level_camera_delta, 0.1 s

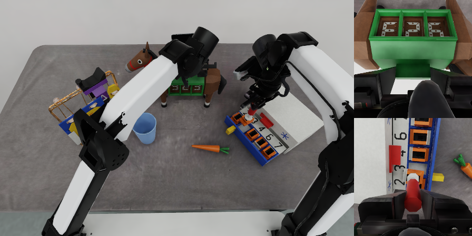R 249 538 375, 3 100 7, -81 6 -58, 22. L 31 498 501, 0 72 69, -100 0 -1, 56. Camera 695, 0 85 52, 100 0 0

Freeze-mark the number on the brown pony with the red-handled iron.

R499501493493501502478 L500500500500500500459
